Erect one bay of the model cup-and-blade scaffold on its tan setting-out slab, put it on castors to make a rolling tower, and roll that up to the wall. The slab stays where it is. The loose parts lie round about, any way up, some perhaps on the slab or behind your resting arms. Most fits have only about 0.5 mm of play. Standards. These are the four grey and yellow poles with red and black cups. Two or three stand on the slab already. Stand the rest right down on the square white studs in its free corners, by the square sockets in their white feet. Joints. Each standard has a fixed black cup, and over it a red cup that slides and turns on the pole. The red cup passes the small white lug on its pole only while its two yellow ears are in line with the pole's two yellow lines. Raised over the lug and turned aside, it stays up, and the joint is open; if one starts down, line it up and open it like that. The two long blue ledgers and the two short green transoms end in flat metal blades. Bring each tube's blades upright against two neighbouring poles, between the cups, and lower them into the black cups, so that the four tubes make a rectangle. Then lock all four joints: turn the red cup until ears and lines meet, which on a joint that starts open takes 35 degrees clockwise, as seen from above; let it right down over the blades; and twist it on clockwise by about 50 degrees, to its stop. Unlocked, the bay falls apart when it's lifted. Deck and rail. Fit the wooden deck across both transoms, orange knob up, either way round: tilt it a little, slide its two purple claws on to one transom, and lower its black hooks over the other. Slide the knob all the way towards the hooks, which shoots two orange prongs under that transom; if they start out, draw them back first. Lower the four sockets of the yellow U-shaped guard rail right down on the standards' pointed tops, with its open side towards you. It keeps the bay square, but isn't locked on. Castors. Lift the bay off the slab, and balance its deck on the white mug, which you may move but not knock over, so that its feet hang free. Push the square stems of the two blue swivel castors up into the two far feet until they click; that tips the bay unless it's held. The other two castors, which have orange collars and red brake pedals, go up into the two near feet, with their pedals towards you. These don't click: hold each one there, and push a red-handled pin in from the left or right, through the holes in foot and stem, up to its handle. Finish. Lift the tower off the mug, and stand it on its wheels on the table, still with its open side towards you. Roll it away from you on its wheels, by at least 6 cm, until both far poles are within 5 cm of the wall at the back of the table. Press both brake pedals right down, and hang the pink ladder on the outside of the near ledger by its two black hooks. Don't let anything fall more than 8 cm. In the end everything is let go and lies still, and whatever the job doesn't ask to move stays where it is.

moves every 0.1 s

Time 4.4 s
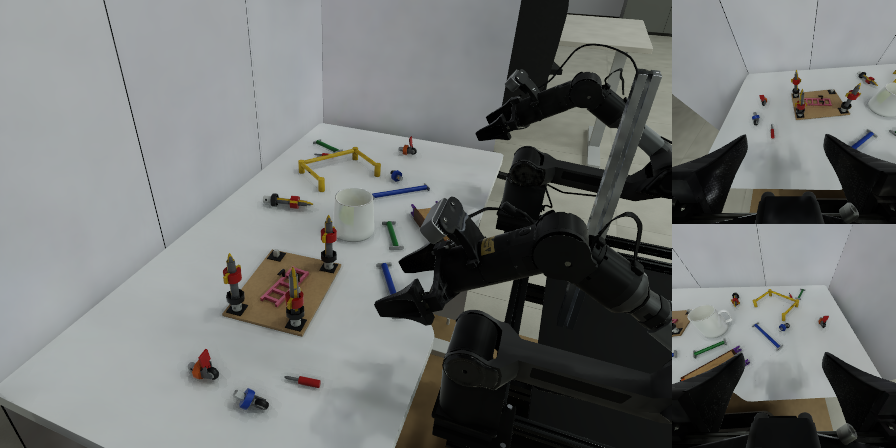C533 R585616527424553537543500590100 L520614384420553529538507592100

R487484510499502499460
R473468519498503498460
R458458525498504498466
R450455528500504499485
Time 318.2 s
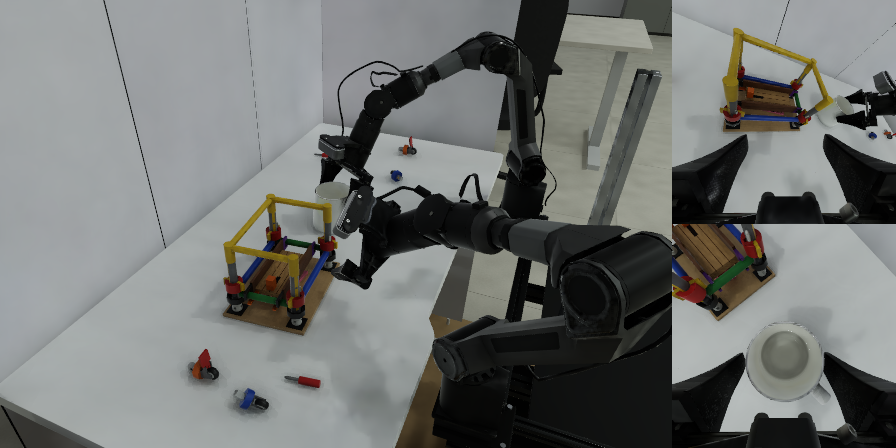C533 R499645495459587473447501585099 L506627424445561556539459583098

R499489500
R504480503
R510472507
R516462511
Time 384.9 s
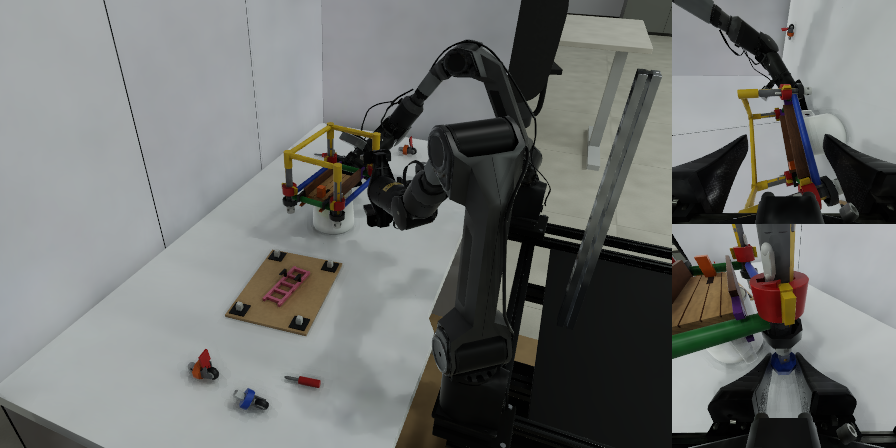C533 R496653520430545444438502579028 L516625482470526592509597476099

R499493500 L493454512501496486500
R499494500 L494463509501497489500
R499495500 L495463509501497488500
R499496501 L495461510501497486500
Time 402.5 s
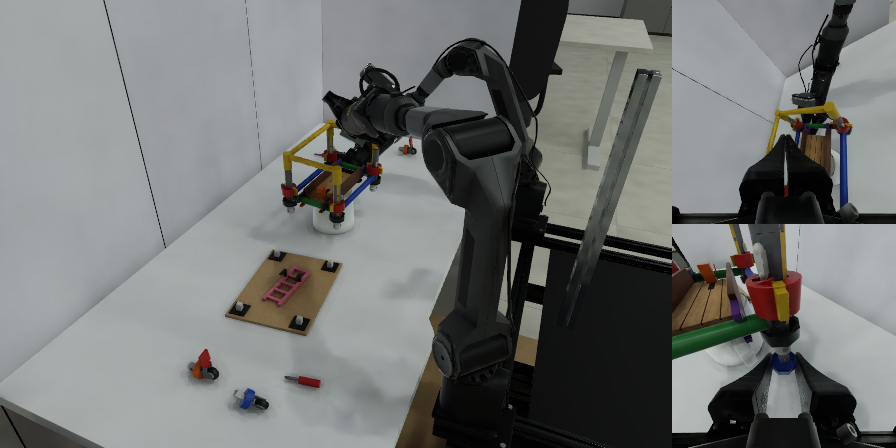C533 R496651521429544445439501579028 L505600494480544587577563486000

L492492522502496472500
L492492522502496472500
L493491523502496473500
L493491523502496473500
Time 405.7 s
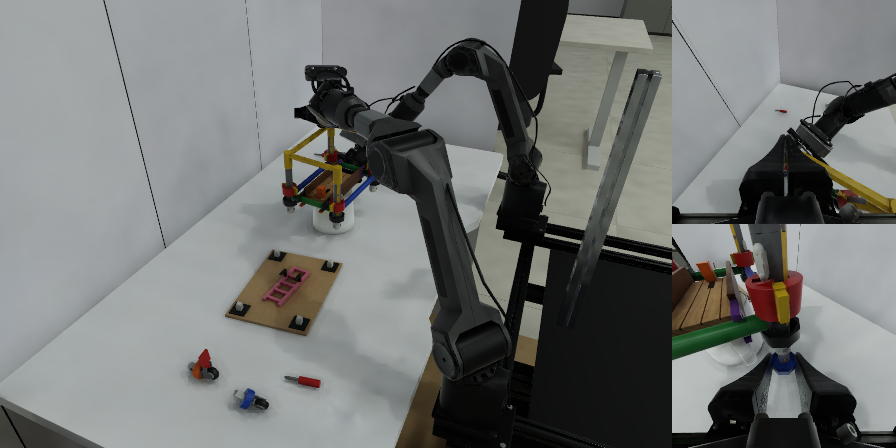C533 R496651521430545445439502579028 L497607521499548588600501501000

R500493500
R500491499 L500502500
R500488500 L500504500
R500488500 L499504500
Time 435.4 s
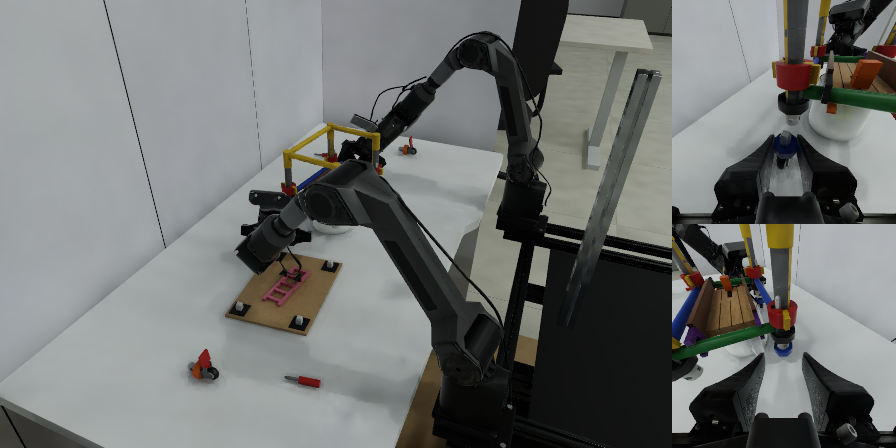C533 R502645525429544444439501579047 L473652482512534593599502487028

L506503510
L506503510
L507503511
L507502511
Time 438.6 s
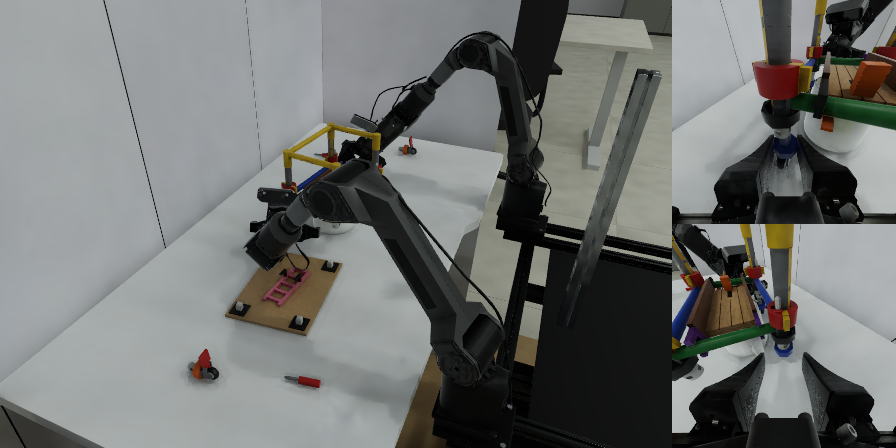C533 R502645525429544444439501579047 L477653487514533594599501485028

L498501500
hold
hold
hold
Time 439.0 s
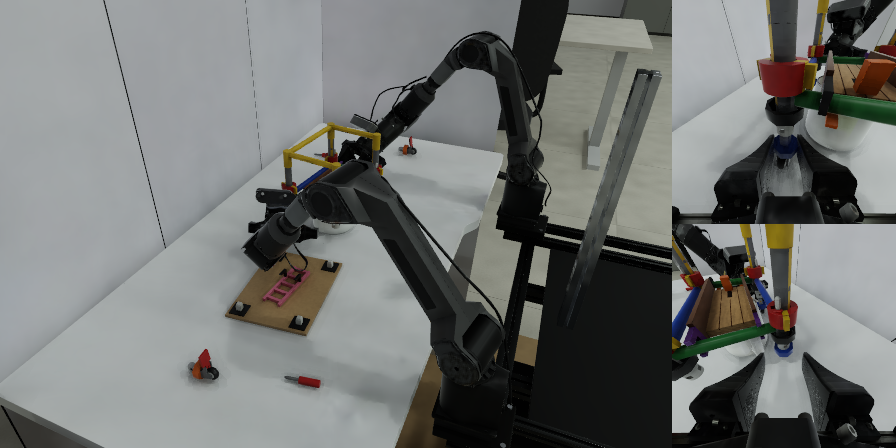C533 R502645525429544444439501579047 L476654486514533593599501485028

hold
hold
L501500501
L502499502
L501499502
L501500501
L501500501
L501500501
L502500501
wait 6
R498503515505505498491 L499498500
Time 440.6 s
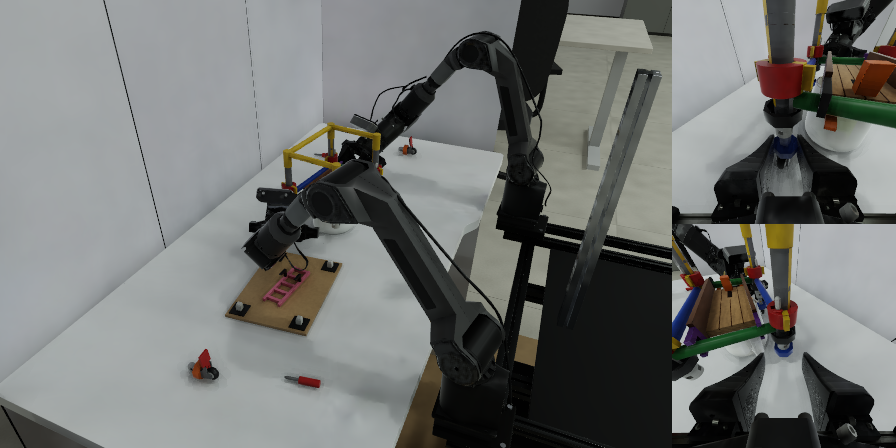C533 R502645525429544445439501579045 L476653487514533593599501485028

R496506530509509498491 L499496500
R496507534510510498482 L499496500
R484498532512511502482 L499494499
R473489528513512506482 L498493499
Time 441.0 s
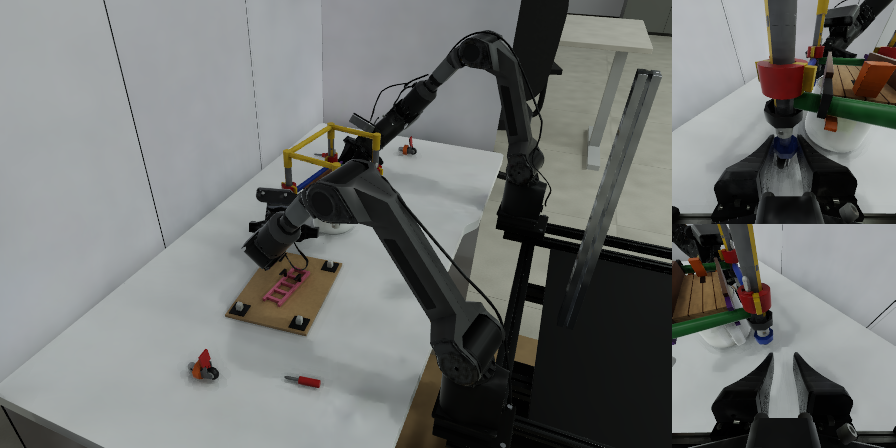C533 R500647534425550457447494585021 L476653487514533593599500485028

R472485522512510507484 L498493499
R470480520512510508487 L499494499
R467477519512510509491 L498495499
R471479517510509508500 L498495499
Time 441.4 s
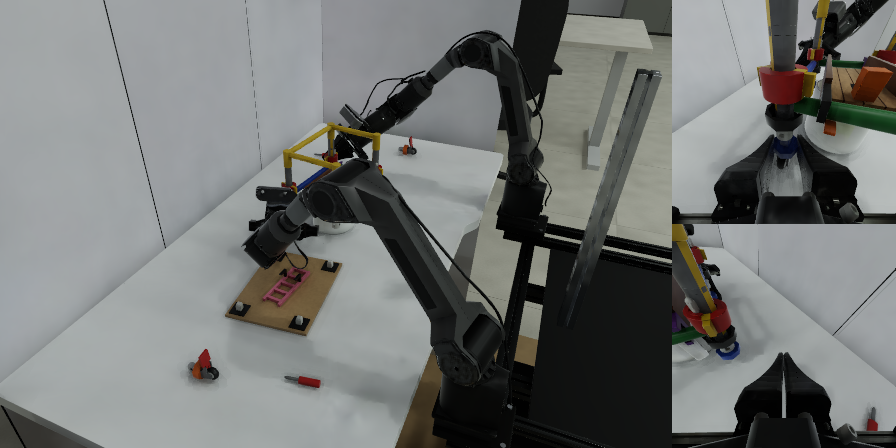C533 R492643540418549470456482588000 L476652487514533594599500485028

R470476517510511508500 L498496499
R469473518511512508500 L498496499
R473476516510511507500 L498497499
R473472515509512507500 L498497500
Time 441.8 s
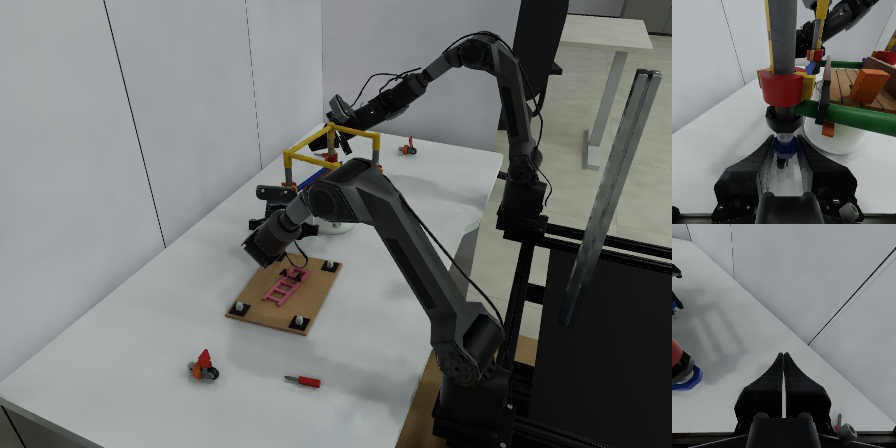C533 R483636546411544486470468590000 L476652487514533593599500485028

R472468516509513507500 L498498500
R475471513508512506500 L499498500
R476467511507514505500
R475465509506516503500
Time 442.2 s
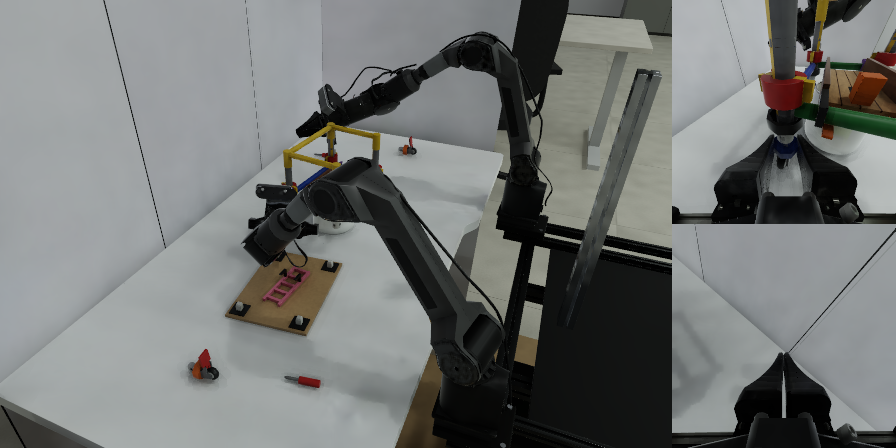C533 R474627551408539503485459590000 L476651487514533593599501485028

R479468506505514502500
R481467495501513500500
R482467486498513497500
R485472484497511496500
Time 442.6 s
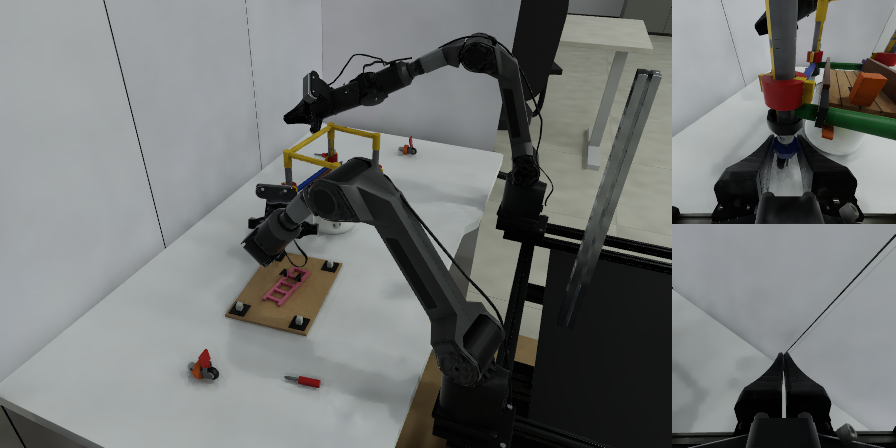C533 R468618549410540517498456590000 L476651487514533593599501485028

R490476475494507495500
R494481467492504493500
R496486470492501492500
R498488463491497492500
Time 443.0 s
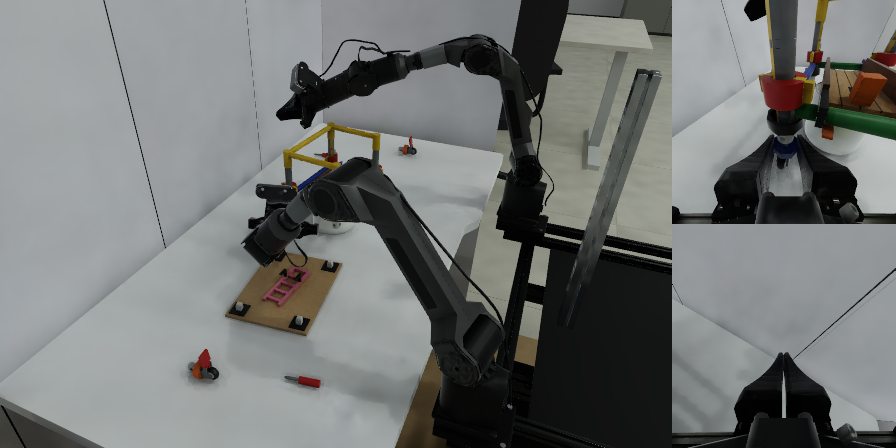C533 R465613541414548519500464593000 L476651487514533593599501485028

R500489459492495493500
R500491464494495494500
R501489460493493495500
R502488457493492495500
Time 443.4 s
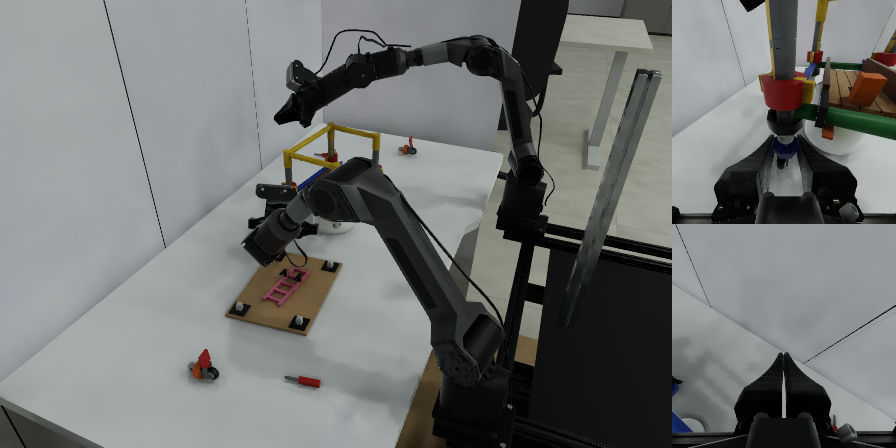C533 R465612529418556510493472596000 L476651487514533593599501485028

R503489462493492495500
R504488459493491496500
R505487457493490496500
R505487462494491496500
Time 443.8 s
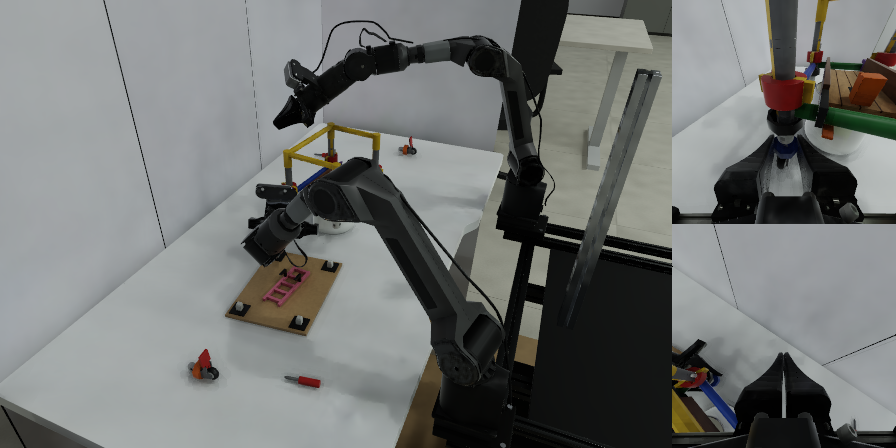C533 R466610517421561498483481597000 L476651487514533593599501485028

R506486460494490496500
R508486457494488497500
R507487462495489497500
R509487459495488497500
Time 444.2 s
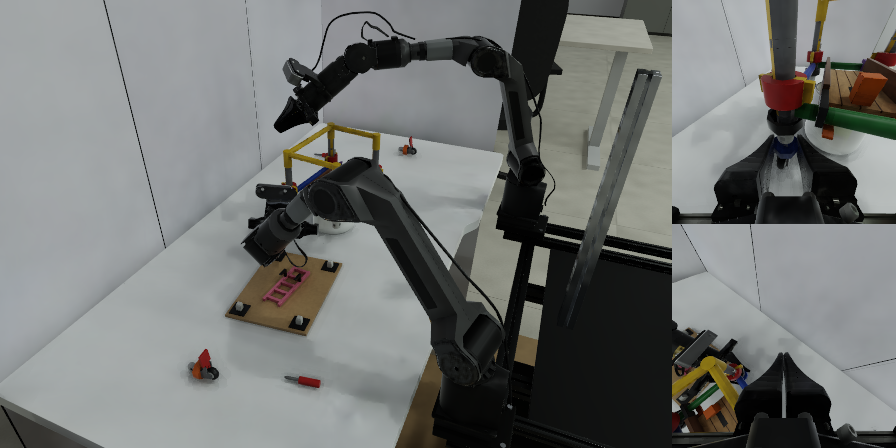C533 R468607506424564486473488596000 L476651487514533593599501485028

R511485457494487497500
R510488462495489498500
R511487462495488498500
R511487464495488499500
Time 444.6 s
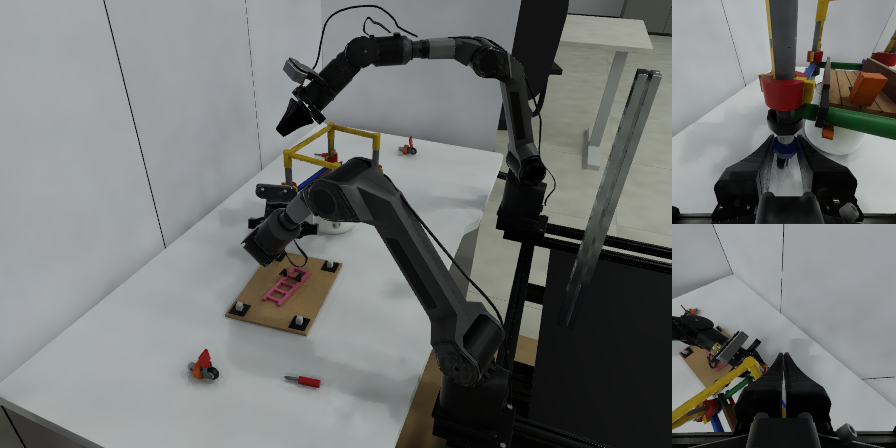C533 R471605495429565474462495592000 L476651487514533593599501485028

R511487466496489499500
R509489472497491500500
R507496479498493500500
R505501485498494500500
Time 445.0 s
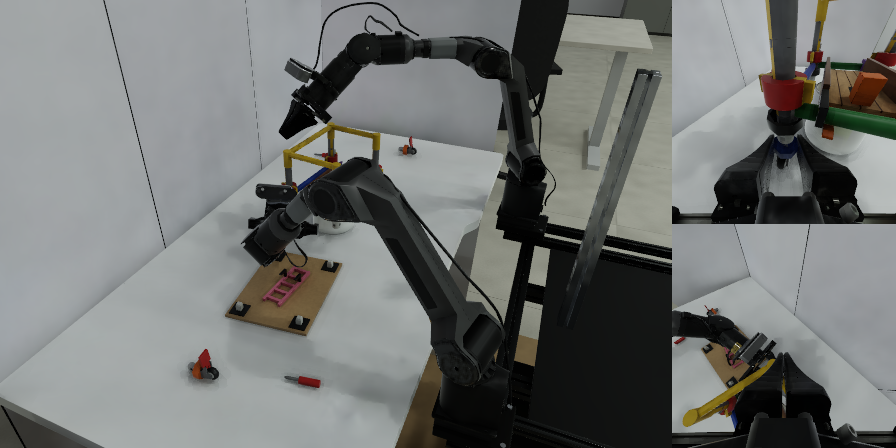C533 R473603488432565466455499589000 L476651487514533593599501485028

R504505488499495500500
R504506489499496500500
R502505491499497501500
R501504492
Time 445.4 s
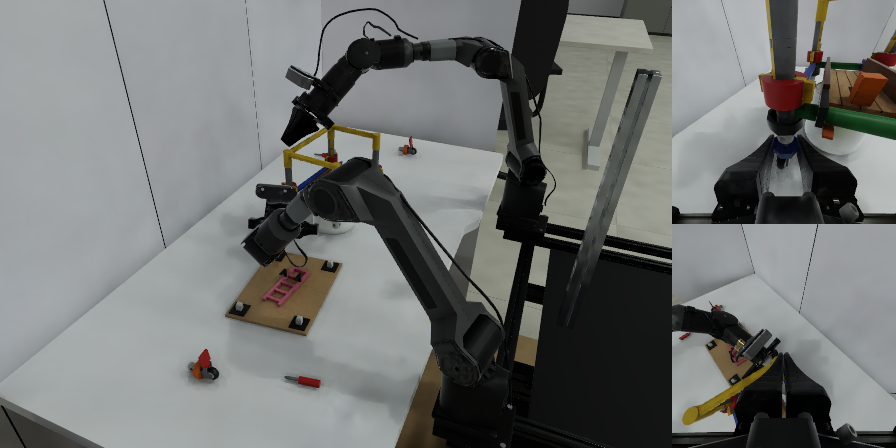C533 R474606486434565464453501588000 L476651487514533593599501485028

R501503494
R501503495
R501501495
R500498495
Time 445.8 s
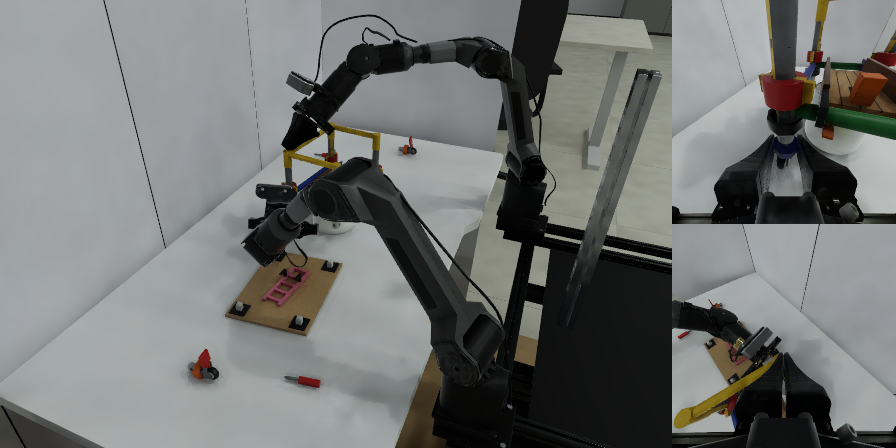C533 R474609486434565463452501588000 L476651487514533593599501485028

R500496495
R500495495
R501495495
R501496495
R500496496
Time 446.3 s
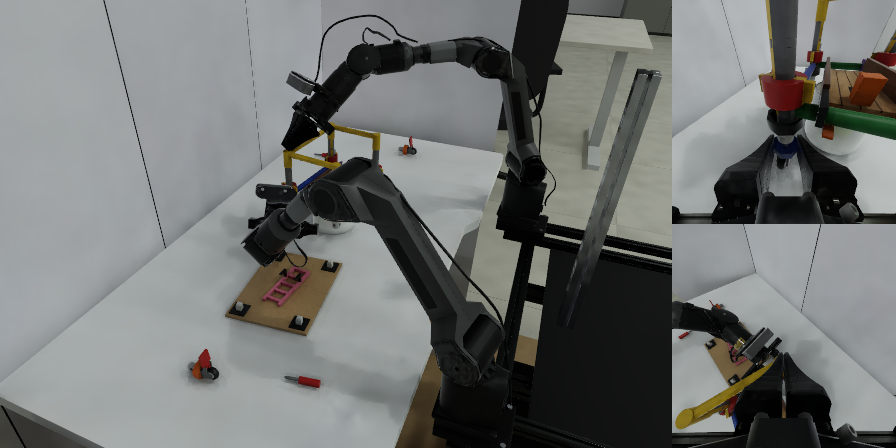C533 R474609485433564462452501587000 L476651487514533593599501485028

R500497497
R500498499
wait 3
L500497500
L500494500
L500494500
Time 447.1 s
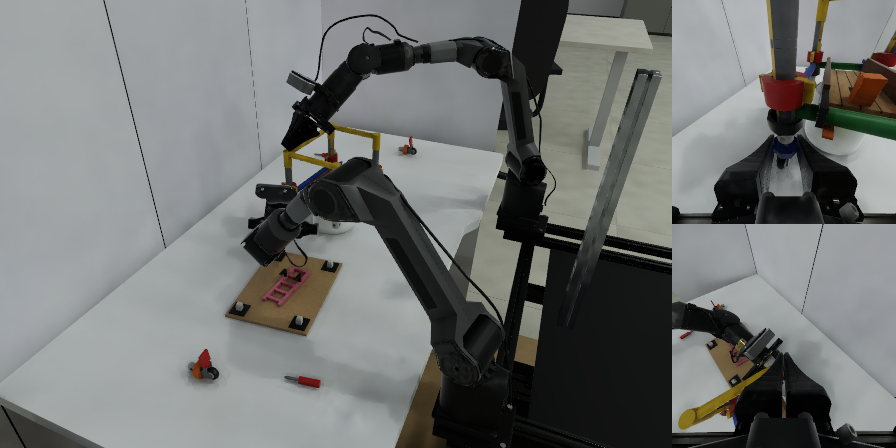C533 R474608485433564462451501587000 L476651487514533593599501485028

R500502500 L500491500
R500504500 L500489500
R500505500 L500488500
R500505501 L501489500
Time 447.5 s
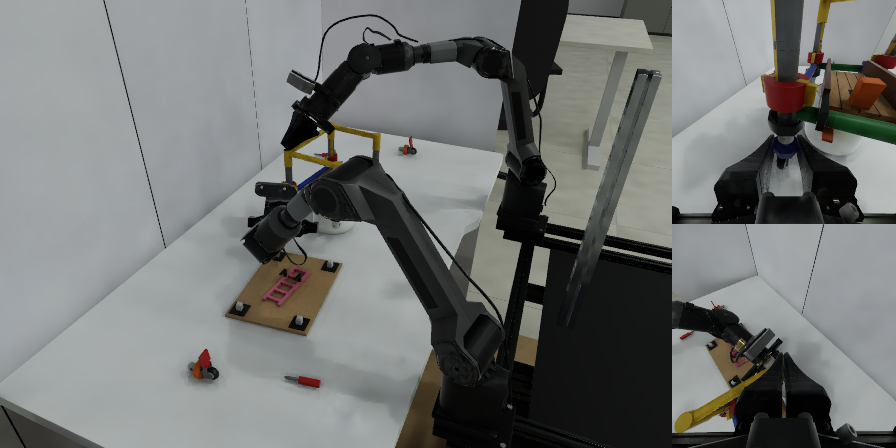C533 R474608485433563462451500587000 L476650486513534593599500486028

R501506501 L501491501
R501505501 L501491501
R501505501 L501492501
R501502501 L501493501
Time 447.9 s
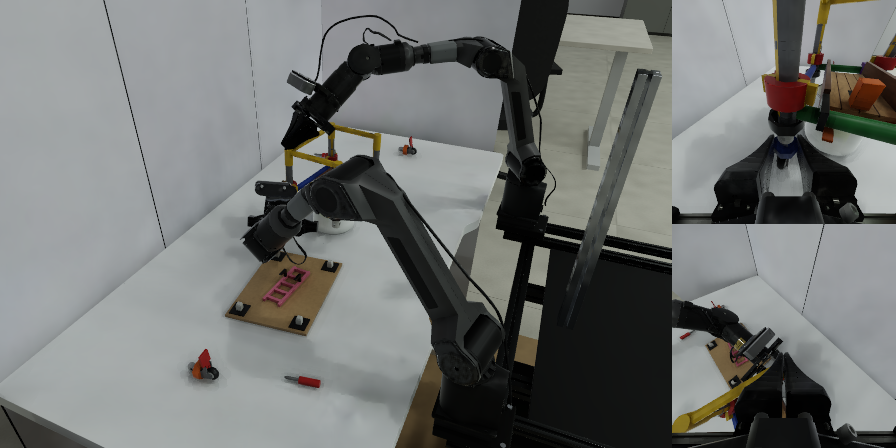C533 R474608484433563462451500587000 L476650486513534593599500486028

R501500501 L501496501
L501497501
L501497501
L501497501
L501497501
L501497501
L501497501
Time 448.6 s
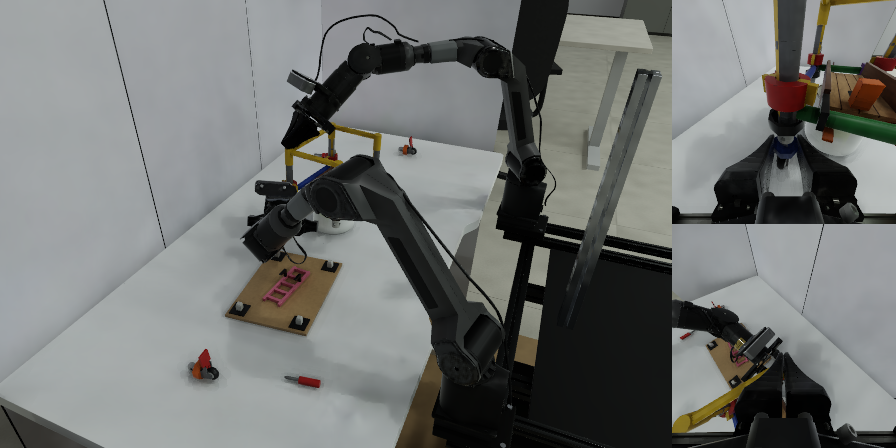C533 R474608485433563462451500587000 L476650486513534593599500486028

L501497501
L501497501
L501498501
L501498501
L501498501
L500498501
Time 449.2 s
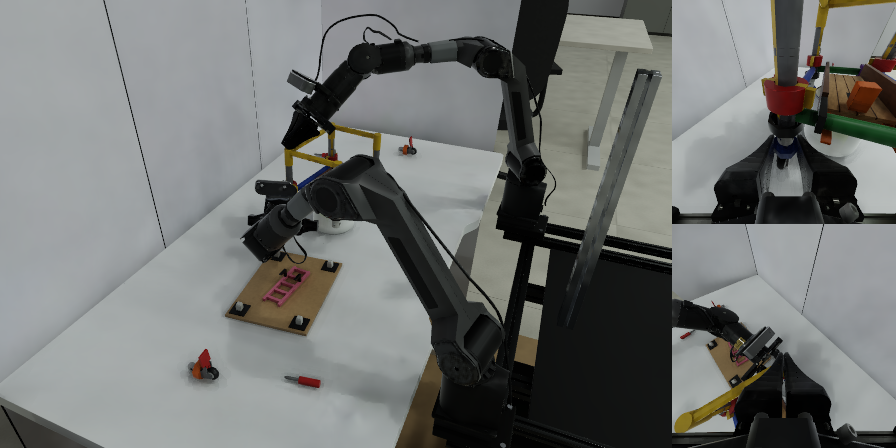C533 R475608485433564462451500587000 L476649487514533593599500485028

hold
L500502500
L500503499
L500503499
R500487503500501500500 L500503499499500500521
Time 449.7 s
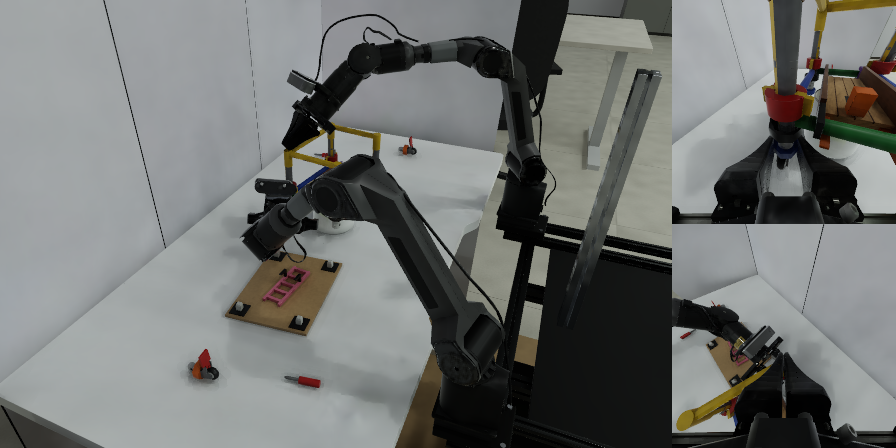C533 R475608485433564462451501587000 L476648487514533594599501485031

R502474507500502499500 L500503499499500500521
R506477521500505499500 L500502499499500500513
R510488533501507497500 L500503500
R511497543501509497500 L500503500
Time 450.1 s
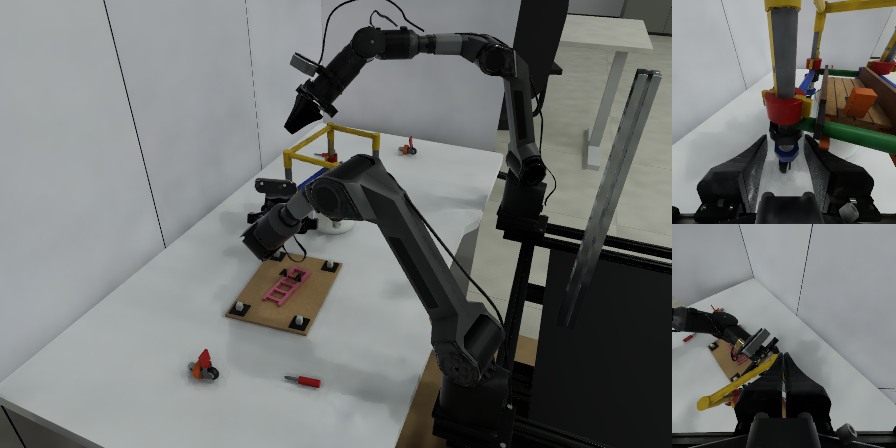C533 R476600491432565465455500589000 L476648487514533594599501485047

R512503546500510496500 L498499489
R513505546500510496500 L496496479
R513504545500510496500 L496494471
R514503545500510496500 L486496472498496502500
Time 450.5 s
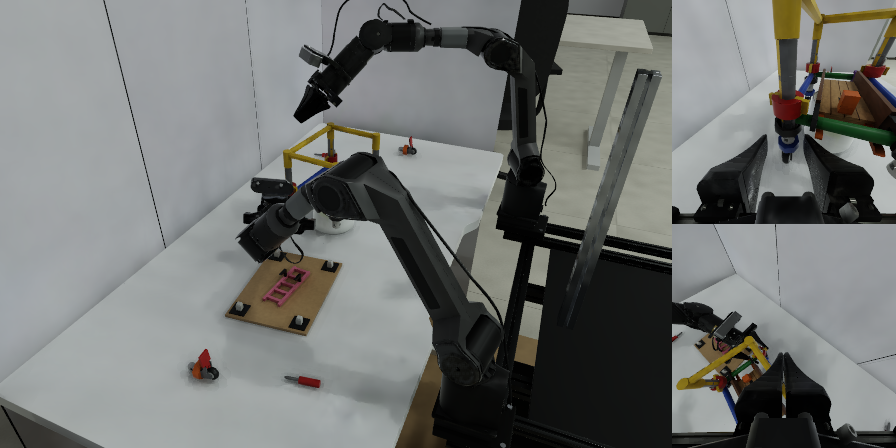C533 R480601505431567473465502594000 L474645482512532594599502486047

R514503545500510496500 L478498477498492504500
R514503545501510496500 L472499481497489505500
R514503545501510496532 L468500484497487506500
R514504544500510496532 L464501485497485506500
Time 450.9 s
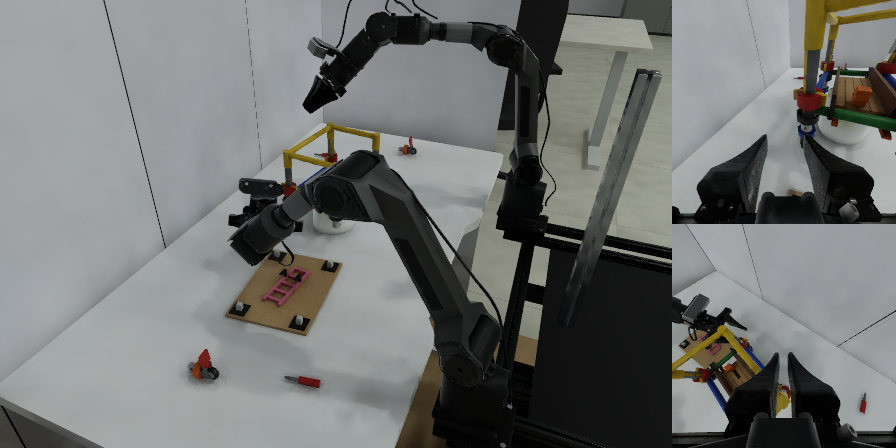C533 R484601520431570481476502597019 L466643476501533594600508496047

R515504544500510496521 L463501485497484506500
R515504544500510496500 L463501484496483506500
R515503544500510496500 L463501482496483506500
R515503545500510496500 L463501481496483505500
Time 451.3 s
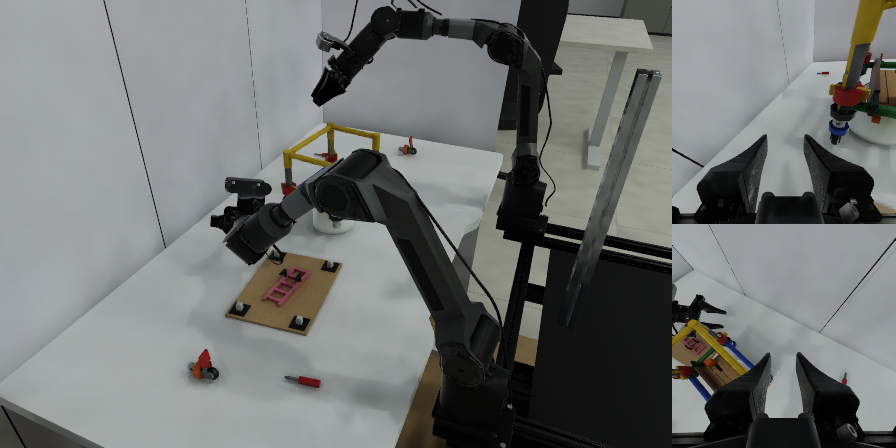C533 R489601535432572489487503599031 L454641473482535592598516513047

R514503545500510497500 L464501478495483504500
R514503545501510497500 L464502476495483504500
R513502544501510497500 L464501475495483504500
R512510542501509497500 L465501473494483504500
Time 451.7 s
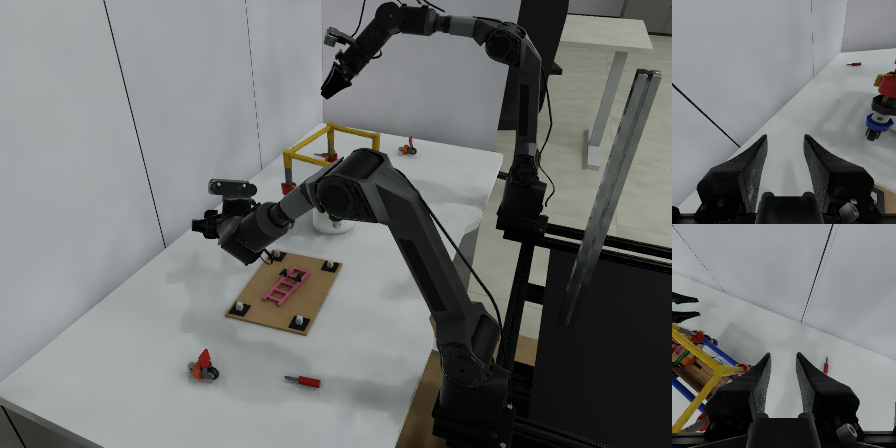C533 R493602547433574496497502600031 L444640467467537587594521527047

R511519540500508497500 L466501471494483503500
R510526539500508497500 L467500470494483503500
R508535534500507497500 L469500468494483502500
R505540529500506498500 L470500467494483502500
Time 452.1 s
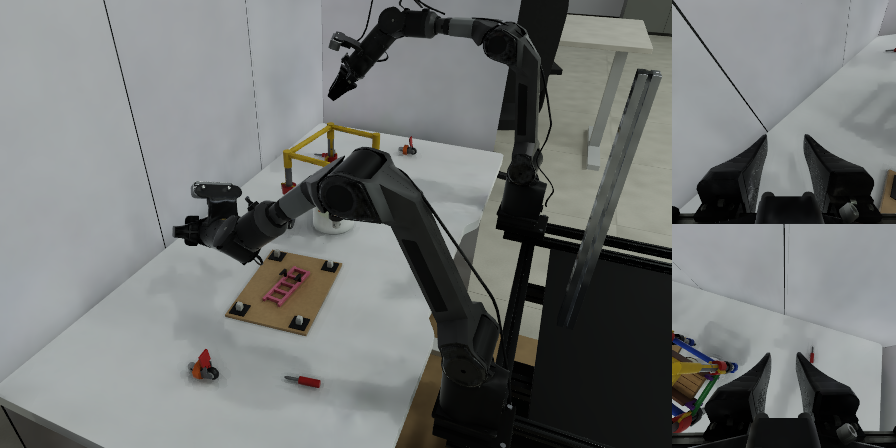C533 R497607559436576503507502600031 L434640459451540577587527541047

R503543526500505499500 L471500466494483502500
R503544525500505499500 L473501464494483501500
R503544525500505499500 L474501462493483500500
R504543524500505499500 L476502461493483499500
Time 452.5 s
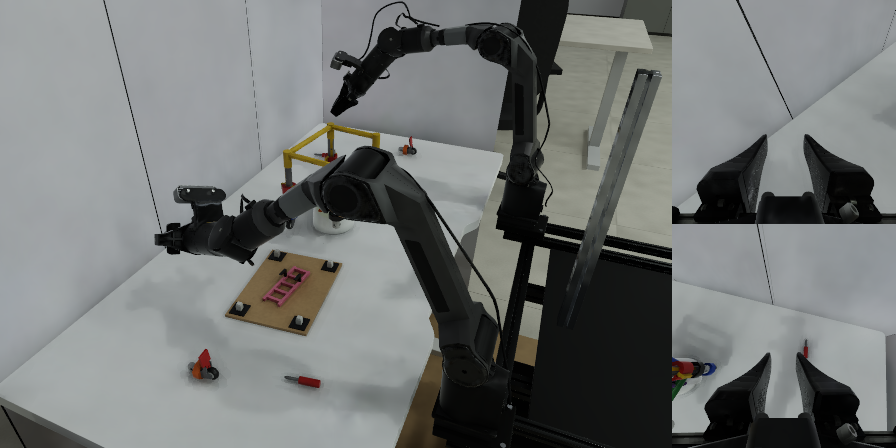C533 R499622568438578507513501599031 L425639448436543563577533555047

R504543524500504499500 L479503459493483498500
R505544524500504499500 L480502459493483498500
R505544524500505499500 L482501458493484498500
R505544524500505499500 L485503458493484496500
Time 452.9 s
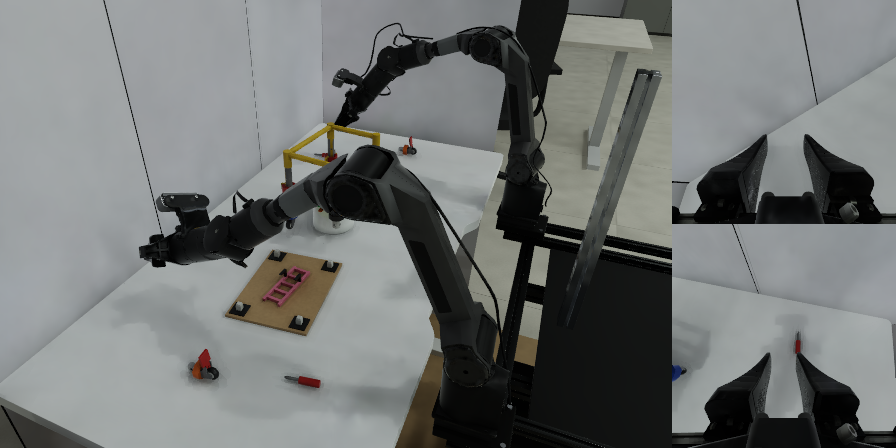C533 R501635574439579510517501598031 L419639436427549548567536565047

R506544524500505499500 L487503457493484495500
R506544524501505499500 L488503457493484495500
R505531517501504499500 L491503454494483494500
R503518510 L494503451494482493500
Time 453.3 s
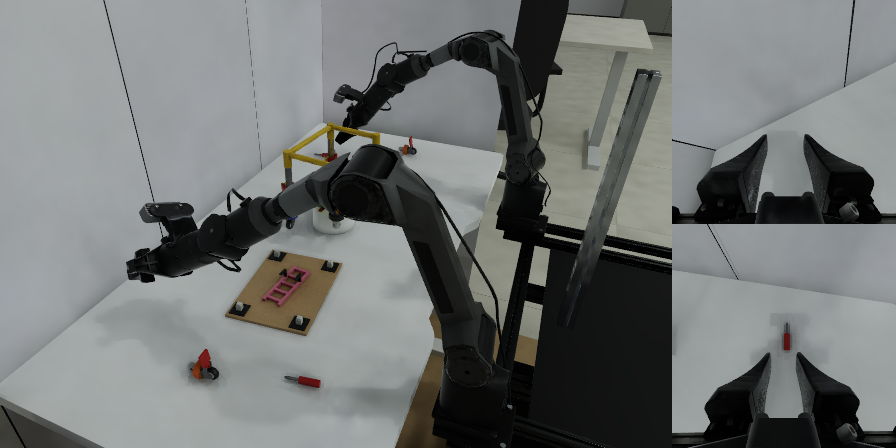C533 R502646580440579512521501598031 L416640425424555534559538572047

R502508505 L496503458495484493500
R502505503 L501506457495484491500
R502506502 L504507455495484489500
R502506502 L505506461495487490500
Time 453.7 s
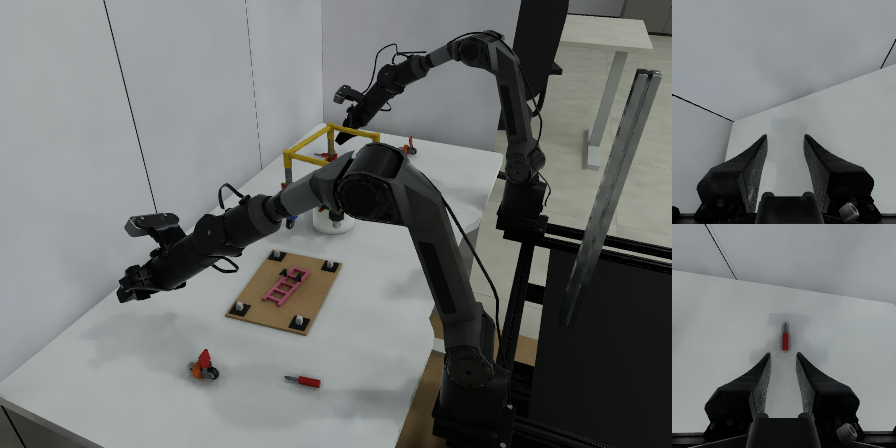C533 R502646581440579513522500598031 L416641411424562517548537579047

R502505502 L510507461495487488500
R501504501 L514508460496487487500
R501502501 L513506466496489489500
L517507467498489486500
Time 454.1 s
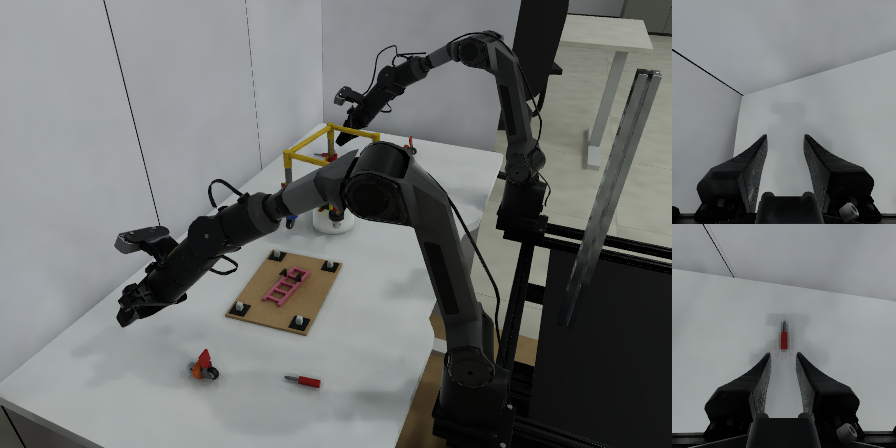C533 R502647581440579514522500597031 L420643400431572504542535584047

L523508466498488484500
L519507474499491487500
L525507475500491485500
L530507475501491482500
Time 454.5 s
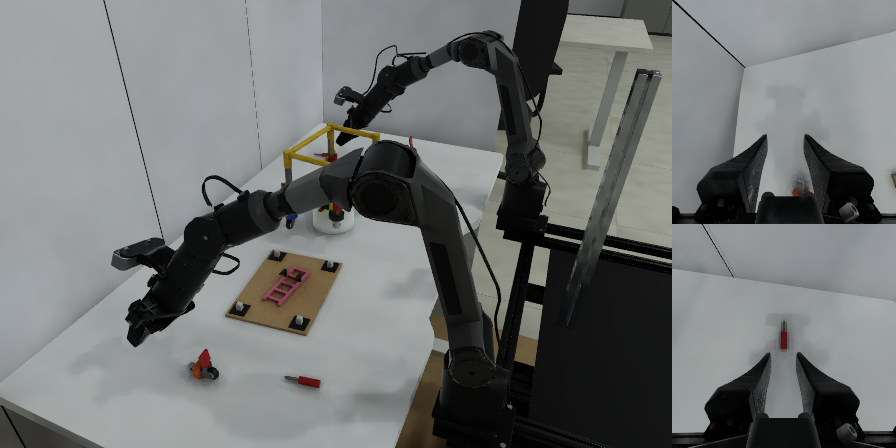C533 R503647581440579514523500597031 L428645391444583496536529589047

L524505481501494485500
L526504485502495485500
L526503489503496486500
L528503490503496485500
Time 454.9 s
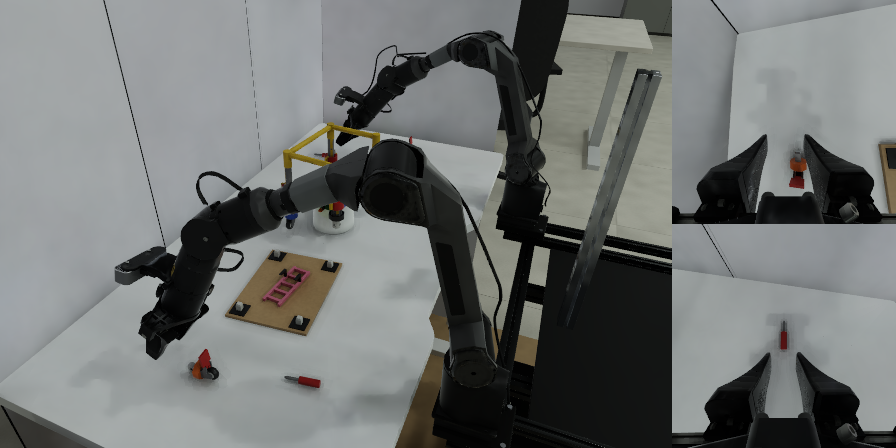C533 R503647581440579514523500597031 L436646387459591496535520592047

L520502492502497489500
L517501494502498491500
L515500496502499492500
L515500496502499492500
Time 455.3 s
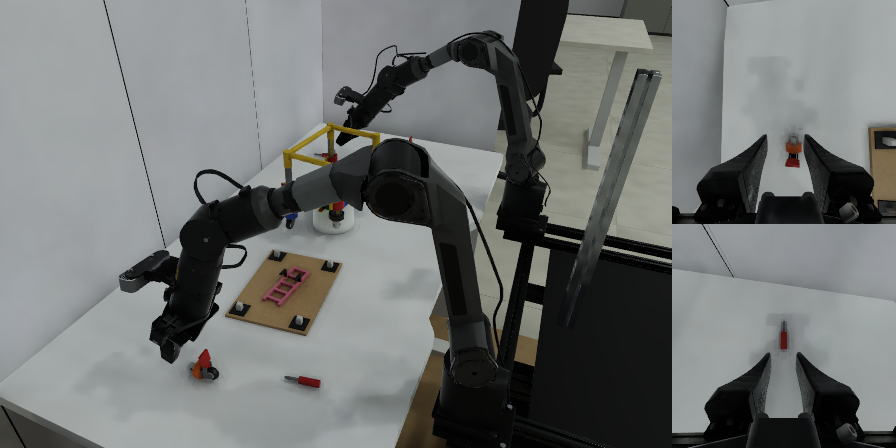C533 R503647581440579514523500597031 L441646386468595498534514593047

L514500496502499493500
L513500497502499494500
L512500497502499494500
L512501497502499493500
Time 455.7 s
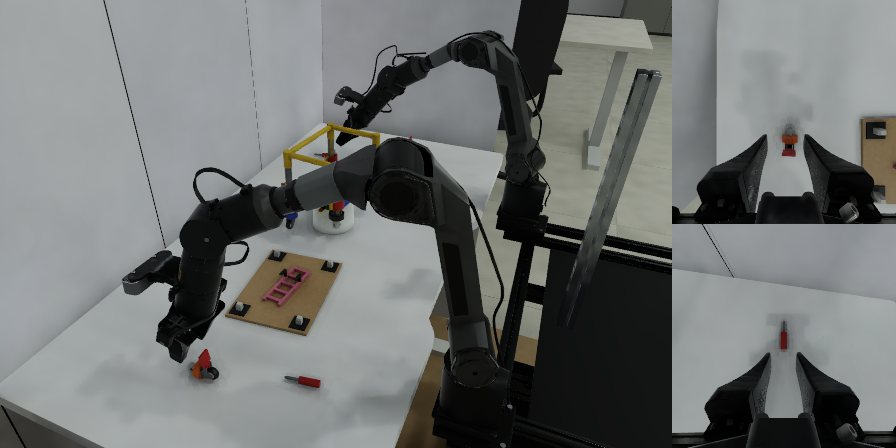C533 R503647581440579514523500597031 L444645386473596501534509594047

L513501496501499493500
L509501497501500495500
L506500497
L503500497
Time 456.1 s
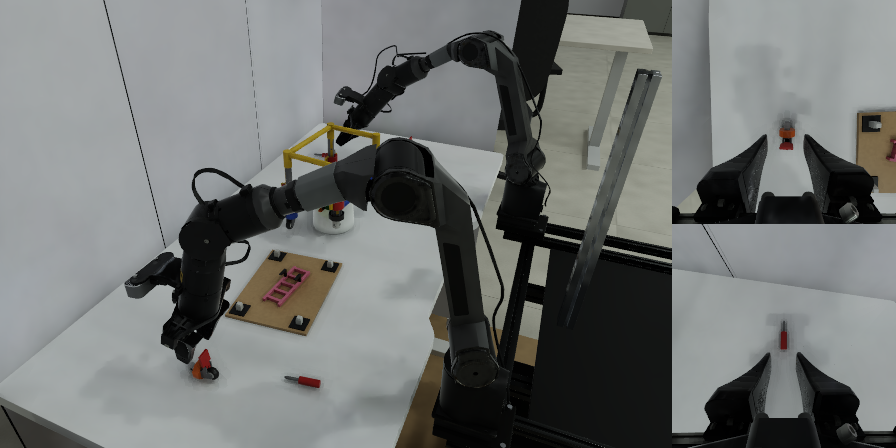C533 R503647581440579514523500597031 L446645385476597502534506594047

L503500497
L503500497
L503500497
L502500498
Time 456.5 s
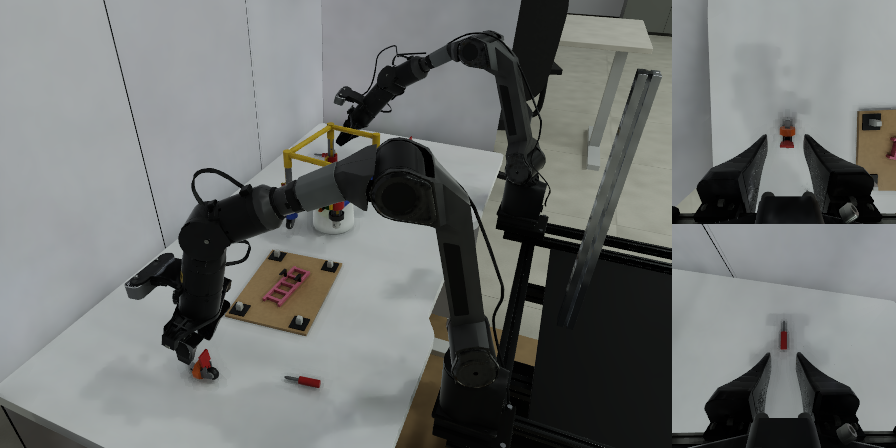C533 R503647581440579514523500597031 L447645385477597502534506594047

hold
hold
hold
R491512502 L500512500499500493500
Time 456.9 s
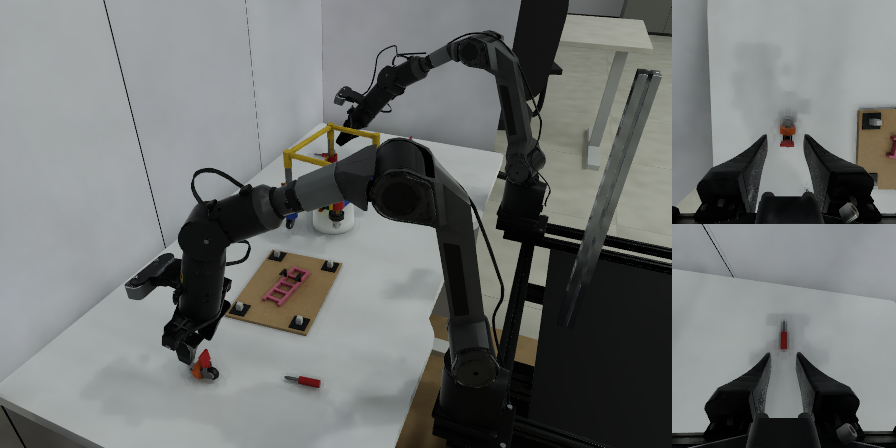C533 R503647581440579514523500597031 L447645385478597502534506594047

R482523503499501500500 L501523501498501485500
R478526504 L502533502498501482500
R478522504 L505539502498501481500
R480515503 L504536501498501487500
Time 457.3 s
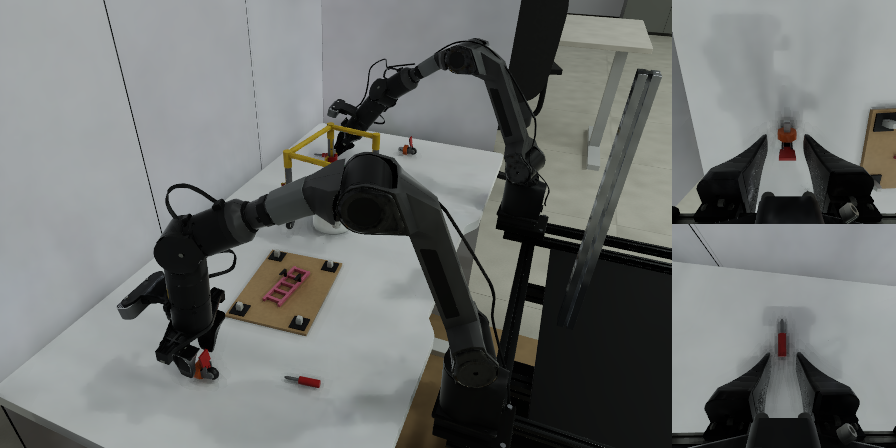C533 R499657583442581513524502597031 L447652385493600501535502594047

R481510503502500502500 L502532501499501492500
R486504502502500502500 L502521501499501496500
R490499501 L500512501
R493496500 L499507501
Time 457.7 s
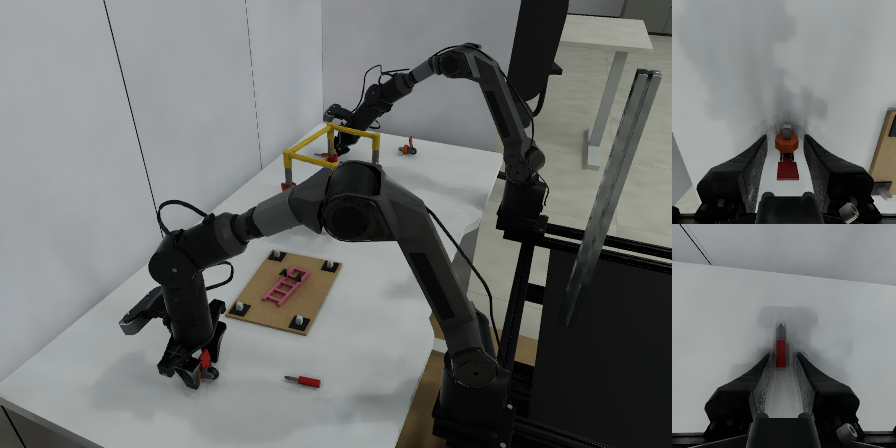C533 R496661584442580513525502597031 L448659385500600500535500594047

R494496499 L499507501
R494496499501499502491 L499506501500501500491
R494496499501499502491 L499506501500501500491
R495497499501499501483 L500506501500500500482
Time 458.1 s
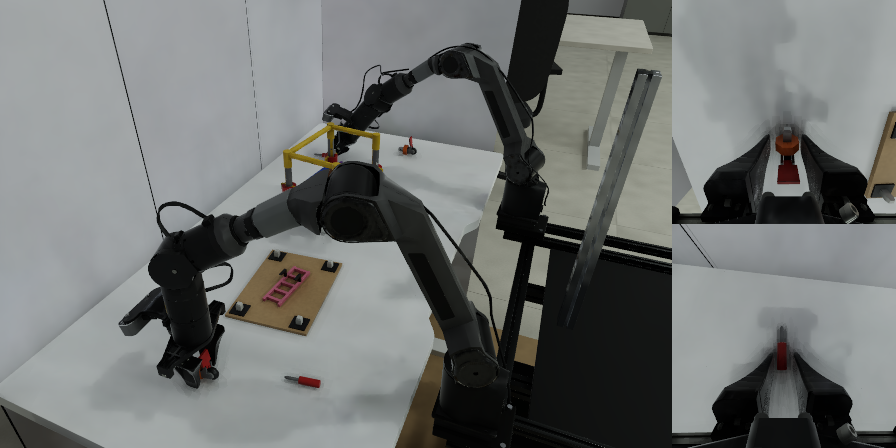C533 R495660583441580513524502597020 L447659385499600500535500594036

R497498500501500500485 L501504501500500500482
R499499500501500500488 L501503501500500500482
R500500500500500500491 L502502501500500499482
R501500501500500500491 L502502501500500499491
